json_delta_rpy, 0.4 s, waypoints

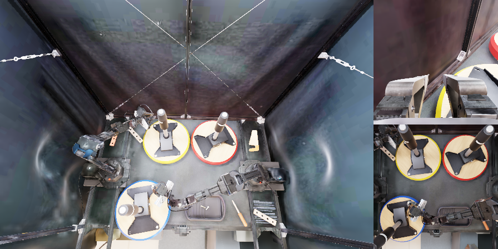R -93 191 92, 45 80 -38, -86 51 5, 12. L 375 229 137, 61 -68 -41, -75 -66 0, 19. Camera -217 9 1240, 43 -1 -90, 2 -100 2

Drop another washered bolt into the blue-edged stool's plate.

{"right": {"position": {"x": 0.9, "y": -2.2, "z": -21.0}, "rotation": {"roll": -1.8, "pitch": -0.7, "yaw": 0.0}, "grip": 0.00}, "left": {"position": {"x": -0.3, "y": 0.1, "z": -0.1}, "rotation": {"roll": 0.1, "pitch": 0.0, "yaw": 0.1}}}
